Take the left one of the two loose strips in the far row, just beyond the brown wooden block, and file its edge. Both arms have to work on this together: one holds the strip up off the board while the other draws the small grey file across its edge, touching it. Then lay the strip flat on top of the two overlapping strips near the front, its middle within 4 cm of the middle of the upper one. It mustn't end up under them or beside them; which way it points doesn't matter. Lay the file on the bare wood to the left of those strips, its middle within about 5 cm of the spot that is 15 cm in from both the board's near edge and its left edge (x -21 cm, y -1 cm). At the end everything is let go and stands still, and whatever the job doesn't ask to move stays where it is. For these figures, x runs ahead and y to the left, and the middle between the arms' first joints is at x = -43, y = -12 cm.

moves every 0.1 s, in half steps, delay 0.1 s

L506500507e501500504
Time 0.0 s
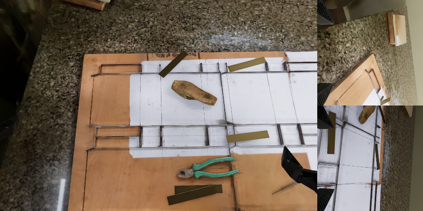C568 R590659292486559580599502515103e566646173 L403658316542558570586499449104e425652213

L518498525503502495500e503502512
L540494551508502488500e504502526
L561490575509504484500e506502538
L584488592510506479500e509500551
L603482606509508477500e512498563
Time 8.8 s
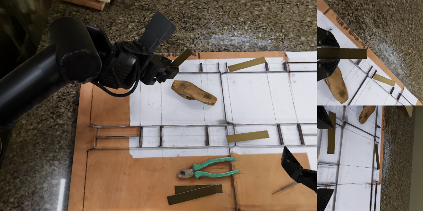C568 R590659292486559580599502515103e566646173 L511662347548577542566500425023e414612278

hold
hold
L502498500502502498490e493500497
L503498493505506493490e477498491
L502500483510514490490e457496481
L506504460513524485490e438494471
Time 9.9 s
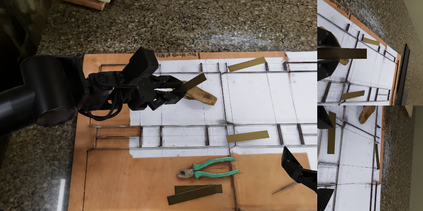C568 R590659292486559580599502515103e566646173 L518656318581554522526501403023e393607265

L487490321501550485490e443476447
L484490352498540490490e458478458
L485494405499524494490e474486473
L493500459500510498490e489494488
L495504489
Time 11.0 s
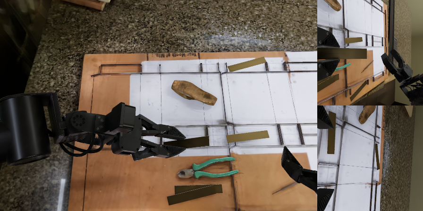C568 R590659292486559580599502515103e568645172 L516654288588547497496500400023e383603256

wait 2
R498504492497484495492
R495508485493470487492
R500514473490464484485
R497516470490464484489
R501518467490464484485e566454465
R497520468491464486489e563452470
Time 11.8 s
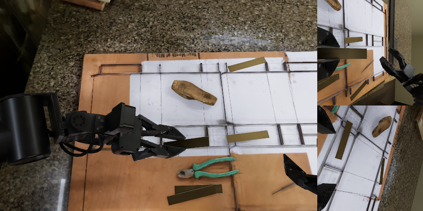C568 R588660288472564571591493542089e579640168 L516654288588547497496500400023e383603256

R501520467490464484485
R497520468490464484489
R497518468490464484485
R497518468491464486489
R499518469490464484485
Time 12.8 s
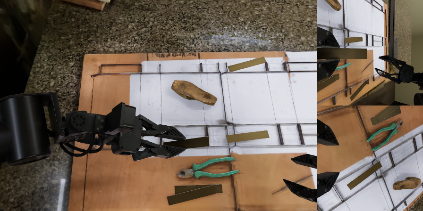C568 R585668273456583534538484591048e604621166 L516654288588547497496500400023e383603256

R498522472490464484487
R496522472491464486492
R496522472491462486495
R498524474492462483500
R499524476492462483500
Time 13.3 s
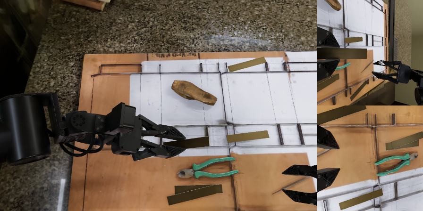C568 R584673266460591513504487599037e613614171 L516654288588547497496500400023e383603256

R497524476491466486500
R499514486494478491500
R500512492496482493500
R501514494496482493500
R501514494496482493500e525468529
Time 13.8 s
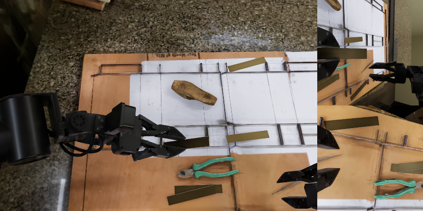C568 R583678262467594500482493598037e619608177 L516654288588547497496500400023e383603256

R501512496496484493500e522468528
R500508492495490495500
R501510494497486495500
R502510498496478491500
R504512499495474489500
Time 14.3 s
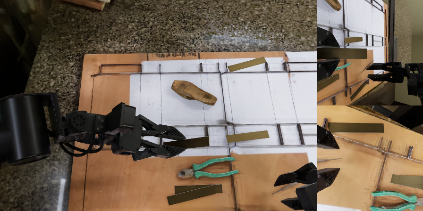C568 R583680261472596494470497595037e622603183 L516654288588547497496500400023e383603256

R502506502496484493500
R502502502
hold
hold
hold
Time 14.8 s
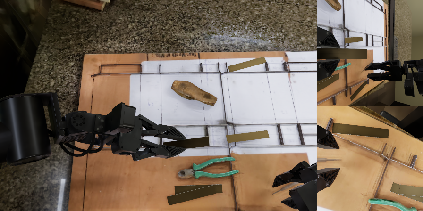C568 R583681261476597490461500592037e625598189 L516654288588547497496500400023e383603256

R498504500500502500490
R494506499500502500490
R491506498500500500492
R489508498500500500488
R491508498500500500490
R491508498500498500492
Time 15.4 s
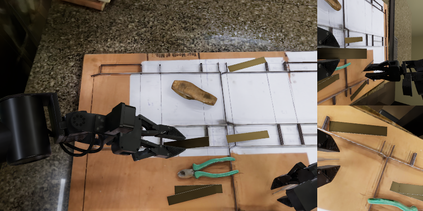C568 R582683261476596490463500593023e625598189 L516654288588547497496500400023e383603256

R494510499
R496510501
R498510500500502500500
R500510500
R502510500
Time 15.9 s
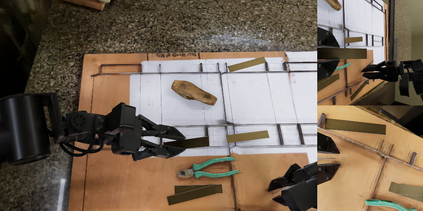C568 R580685261475596490463500593018e626598191 L516654288588547497496500400023e383603256

R502510500
R500510500
R500512500
R500500500
R500500500
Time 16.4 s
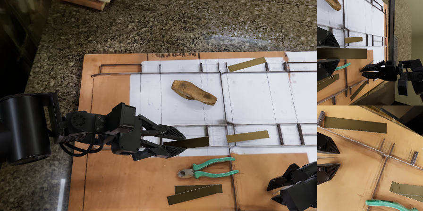C568 R580686261475596490462500593019e626598191 L516654288588547497496500400023e383603256

R500500498
hold
R498500498500498500482
R498500498500498500482
R498502498500498500488
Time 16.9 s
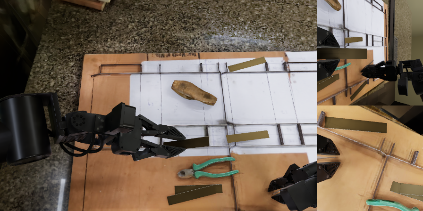C568 R580686261476596490463500593003e626598191 L516654288588547497496500400023e383603256

hold
hold
hold
R500494498497500507498
R500486498494500511498
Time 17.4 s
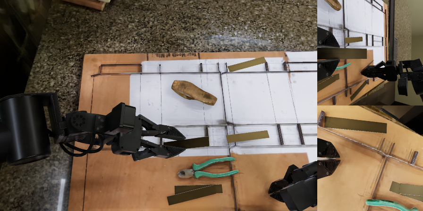C568 R580685261474596489462500592003e626598191 L516654288588547497496500400023e383603256

R488480503498510509498
R473478508501520504498
R443484502499522504498
R427490502499522504498
R445494500501512504498
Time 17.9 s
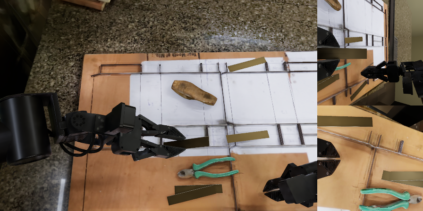C568 R571682262468594492478500597003e625601190 L516654288588547497496500400023e383603256

R445496502501510504498
R436500506500518502498
R446496504501512504498
R444496504501512504498
R436500506501518504498
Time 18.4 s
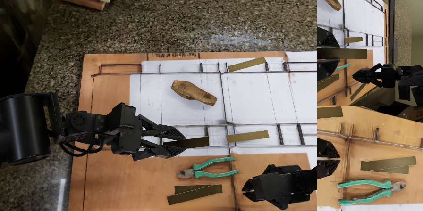C568 R560682262466594496491501600003e623606191 L516654288588547497496500400023e383603256

R441498503501510506498
R462496504501512504498
R473498506500520502498
R476500501502512500498
R486502501501502496498
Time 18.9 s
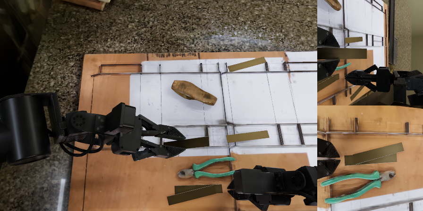C568 R550683263464593501504500600003e619614193 L516654288588547497496500400023e383603256

R494502501502500498514
R494500501500500500510
R504498499499500486517
R512494499500498473511
R521494502500496473508
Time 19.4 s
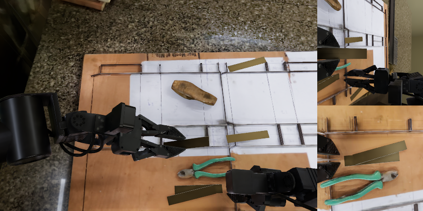C568 R552683262475597501505500600018e619616197 L516654288588547497496500400023e383603256

R529498502499498478500
R533500503500500482500
R529502500501498485500
R522502499499498488500
R518506498499500494500
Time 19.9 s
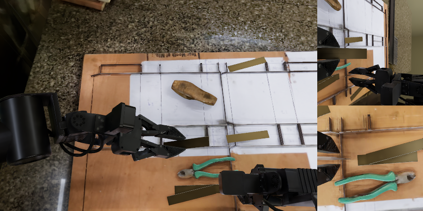C568 R558683262490599501504499600021e619615204 L516654288588547497496500400023e383603256

R513508501
R515508501
R512508499
R508506498
R504508499e503492505
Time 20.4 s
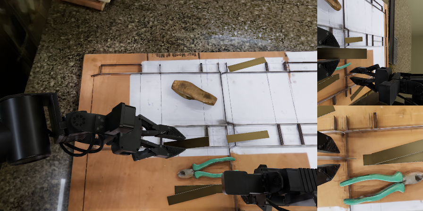C568 R560685262491600501504499600021e620613203 L516654288588547497496500400023e383603256

R502512500e503496505
R504508501
hold
hold
hold
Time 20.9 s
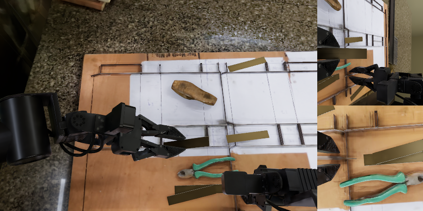C568 R561686263491600501504499600021e621613203 L516654288588547497496500400023e383603256

hold
R500500498500500500479
R500500500500500500479
R500500500500500500486
R500500500500500500494
R500500500500500500494
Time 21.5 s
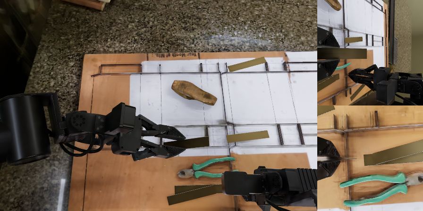C568 R561686262491600501504499600007e621613203 L516654288588547497496500400023e383603256

R500500500500500500494
R500490500
R500480500
R489452505501500514494
R479430509502500526494
R467412519506500529494
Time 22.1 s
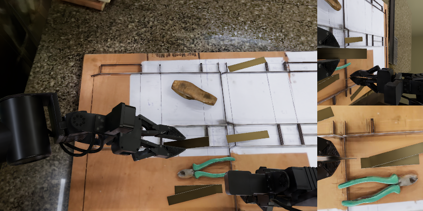C568 R558681261483599499504502600007e622611203 L516654288588547497496500400023e383603256

R449408519507502531494
R433410523505502532494
R426414525505500534494
R419416534505500534494
R418418536505500534494
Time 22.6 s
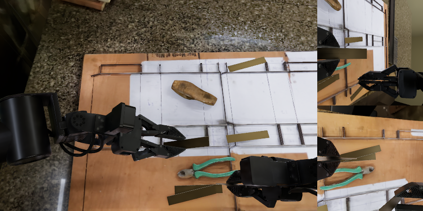C568 R543660265457590500504501600007e620613201 L516654288588547497496500400023e383603256

R415420541505500534494
R418424545503502534494
R419426551503500534494
R420428556506500536494
R441444548504500536494
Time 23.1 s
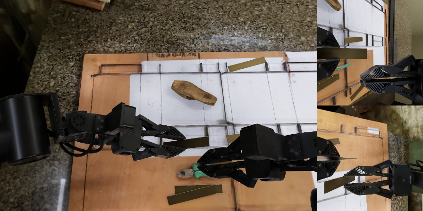C568 R523641275432573502504500600007e610627213 L516654288588547497496500400023e383603256

R461462535501500534494e461540498
R484482520500502520494e481520490
R498496509499504506494
hold
hold
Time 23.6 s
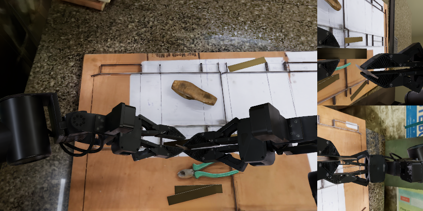C568 R516635280420560503504500600007e603633216 L516654288588547497496500400023e383603256

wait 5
R499500506
R500500510
R501500512
R501498512
R501500512
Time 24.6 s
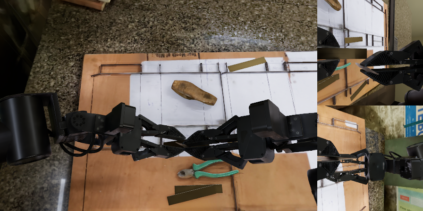C568 R516635282420560503505500600007e602633217 L516654288588547497496500400023e383603256

R502500508
R502500508
R501500512
R501500514
R501500512
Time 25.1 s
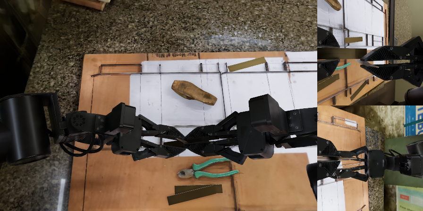C568 R516635284420560503504500600007e602633218 L516654288588547497496500400023e383603256

R501500514
R503500516
R500500500500500500494 L499500496
R500500500 L501498496
L501500496
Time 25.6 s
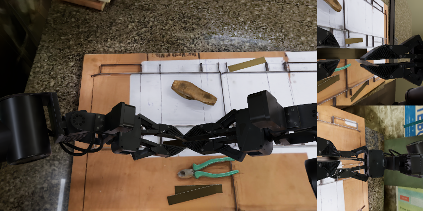C568 R516635284420560502503501600007e602633219 L516654288588547497497500400023e383603256

R501500504
R501500504
R510506506
R516512507503502497494
R524524505
R528532506
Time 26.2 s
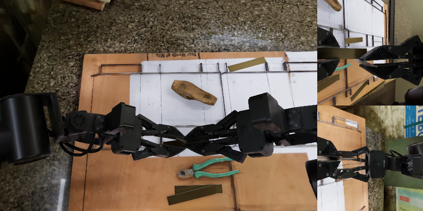C568 R517637284420560502502500600007e603633217 L516654288588547497497500400023e383603256

R528530506
R524526507
R510506508
R498492509
R486474509
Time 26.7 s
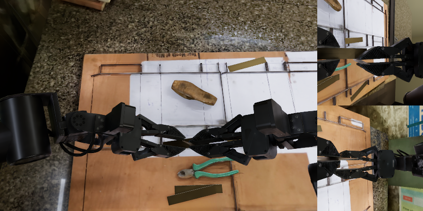C568 R520641284420560502504501600007e603633213 L516654288588547497497500400023e383603256

R477462509
R477464509
R481470508
R497490507
R511506506
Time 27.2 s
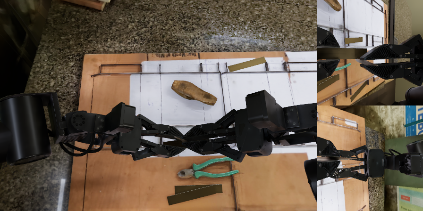C568 R515634284420560502503501600007e602633219 L516654288588547497497500400023e383603256

R524526505
R534538505
R532536505
R526530507
R512508508
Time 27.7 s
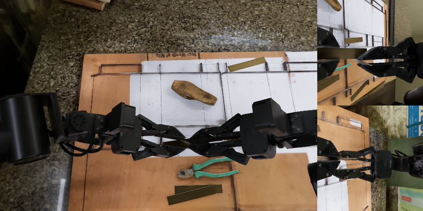C568 R520640284420560502503500600007e603633215 L516654288588547497497500400023e383603256

R500492508e506490511
R486474509
R477464509
R479464509
R484470510
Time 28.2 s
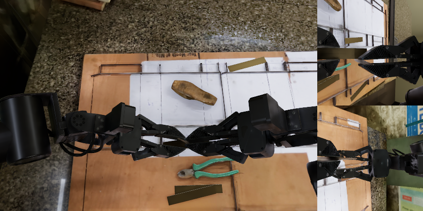C568 R516636284420560502504501600007e604632218 L516654288588547497497500400023e383603256

R497470497
R509466484
R534458478
R553456478 L497500507
R557462490 L497500507
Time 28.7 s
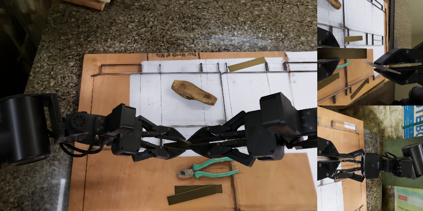C568 R519628281420560503504500600007e605630220 L516654287588547496496500400023e383603256

R552468493 L499498506
R530484497e524478487 L499498504
R513496501e516484490 L499500504
R506502499
hold
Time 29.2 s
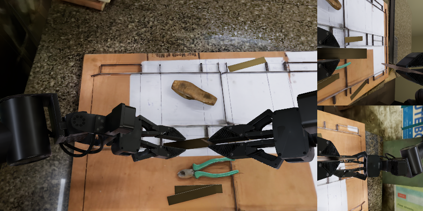C568 R527623280420560504504499600007e609626217 L516654287588547497496500400023e383603256

hold
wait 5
L502500502498498500490e502500502
L511504504496494501490e508504508
L524510507492490502490e518510517
L536518504487486505490e528518527
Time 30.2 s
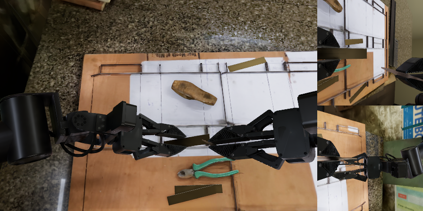C568 R527623280420560504504500600007e610626217 L517654289588547499500498400023e384604257

L543528501483482508490e536520533
L547534492482482512490e543522538
L544546478483482518490e550522542
L542550466484486522490e556522543
L536554449485492526490e563520544
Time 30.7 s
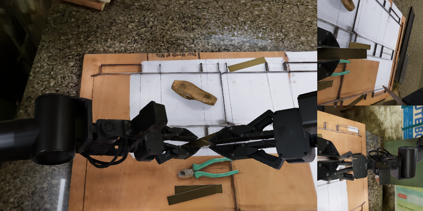C568 R527623280420560504504500600007e610626217 L527665288580560507520485403023e395609267

L526554439490496531490e569518544
L515552427493502534490e571514542
L506544423498506535490e572512539
L496534425501512534490e571508536
L488526429505516532490e568504530
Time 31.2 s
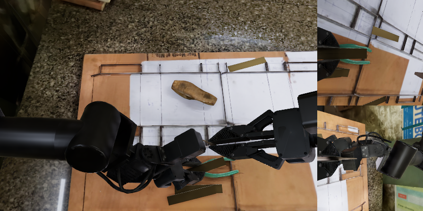C568 R527623280420560504504500600007e610626217 L529677274561579505526487404023e409612275

L485518440508518527490e561502526
L485512448509518525490e556500521
L487506460510516518490e547500516
L489502470507514513490e535500511
L491502479504510509490e522500505
